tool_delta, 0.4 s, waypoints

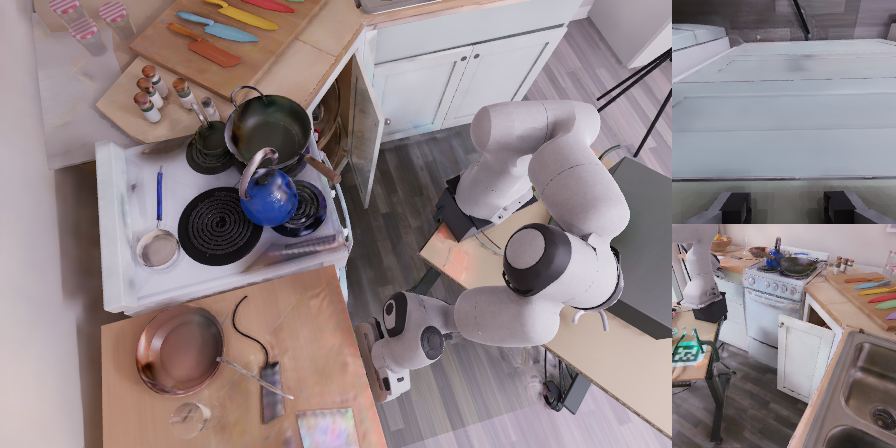R 68 1133 43, -51 85 -14, 26 0 -96, 39. Camera 1027, 0 93 37, 100 0 0

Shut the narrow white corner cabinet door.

R574448397529541529501
